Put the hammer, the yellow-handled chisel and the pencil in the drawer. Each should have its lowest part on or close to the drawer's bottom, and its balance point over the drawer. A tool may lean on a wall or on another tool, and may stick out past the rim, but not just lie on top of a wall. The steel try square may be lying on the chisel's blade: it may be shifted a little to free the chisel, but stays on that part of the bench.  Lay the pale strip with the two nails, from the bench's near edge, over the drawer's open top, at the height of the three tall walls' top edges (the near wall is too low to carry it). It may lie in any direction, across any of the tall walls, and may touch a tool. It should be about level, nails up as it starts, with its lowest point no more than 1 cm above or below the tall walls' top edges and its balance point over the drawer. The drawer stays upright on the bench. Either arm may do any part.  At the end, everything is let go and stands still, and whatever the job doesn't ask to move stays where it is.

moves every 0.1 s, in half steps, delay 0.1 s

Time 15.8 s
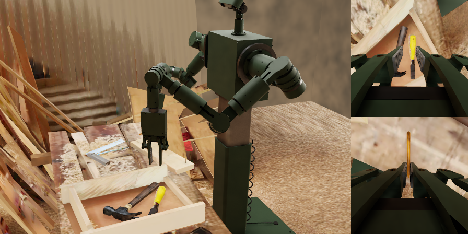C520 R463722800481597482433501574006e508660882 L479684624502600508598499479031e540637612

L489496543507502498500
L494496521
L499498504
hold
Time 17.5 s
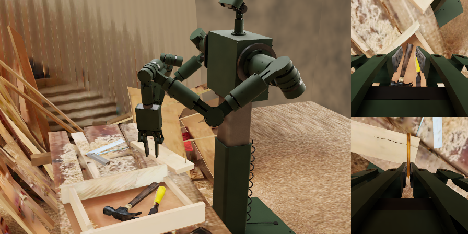C520 R466699763483596477422501563006e484660842 L475683640505599516597499475032e535633620

R510490384497486501494 L482498572509508499500
R511490383499486502494 L482500574510508497500
R511490383497484503494 L479498575510508495500
R510492384497484503494 L480498572510508497500
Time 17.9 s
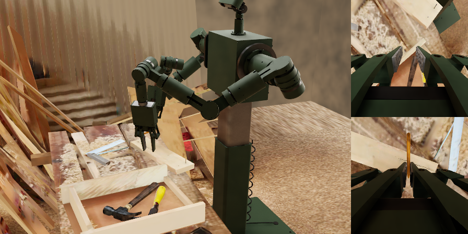C520 R468697740484595473417501555006e481657824 L471683654508597522596499471032e532630626

R508492384497486501494e512478409 L482498568509506499500
R510490384497486501494e518476409 L485498558507506498500
R513490381497486501494 L488498551507506498500
R510492391497486503494 L490498539507504498500
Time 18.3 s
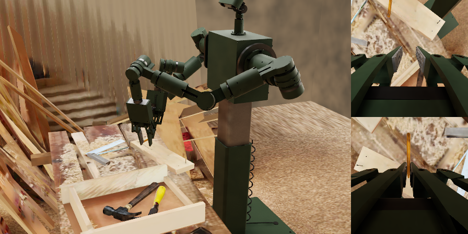C520 R470695711486594469410502544006e483650803 L467683670511595529594499465032e528623635

R508492401497488503494 L492498529
R507494428499492502494 L496498516
R505494451500494500494
R503496475
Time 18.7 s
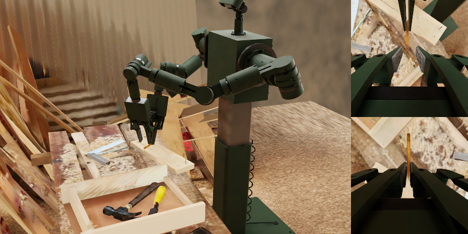C520 R472694693487593466407501538006e485643791 L466683675512594531593499464032e527619638

R501498496e508506495
Re508508496
hold
hold
